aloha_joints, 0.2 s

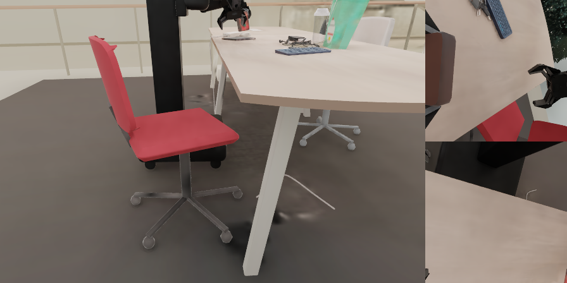R joints 60 -41 -30 -134 14 -13 72, 144 -270 114, 1 54 -84, 97 21 14, 106. L joints 22 34 -8 -135 -9 12 -71, 235 60 160, 0 -85 -53, -98 11 -18, 73. Camera 17 -1898 202, 1 91 -41, 100 -2 -1
[0.387, 0.591, -0.144, -2.364, -0.160, 0.212, -1.239, 0.68, 1.050, -0.712, -0.529, -2.342, 0.237, -0.219, 1.255, 1.00]

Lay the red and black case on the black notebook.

[0.403, 0.684, -0.080, -2.380, -0.195, 0.180, -1.282, 0.30, 1.237, -0.595, -0.703, -2.411, 0.438, -0.307, 1.241, 1.00]
